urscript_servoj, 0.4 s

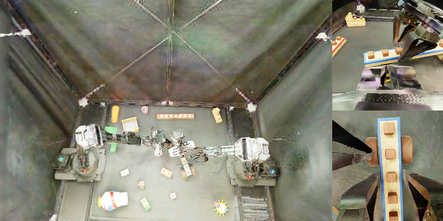R joints -5 11 23 -30 48 82, 111 -73 64, 39 14 -91, 38 -93 2, 31. L joints 19 19 37 23 -30 -15, 131 -24 63, 11 -87 -47, -99 -13 1, 0. Camera -219 11 1244, 44 0 -90, 3 -100 2
servoj([-0.0885, 0.1852, 0.4064, -0.5251, 0.8453, 1.4273]) # right
rq_move(104) # right
servoj([0.3326, 0.3277, 0.6484, 0.3930, -0.5172, -0.2582]) # left
rq_move(255) # left

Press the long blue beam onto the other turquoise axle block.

servoj([-0.0800, 0.1912, 0.3973, -0.5189, 0.8681, 1.4205]) # right
rq_move(255) # right
servoj([0.3364, 0.3302, 0.6495, 0.4062, -0.5170, -0.2682]) # left
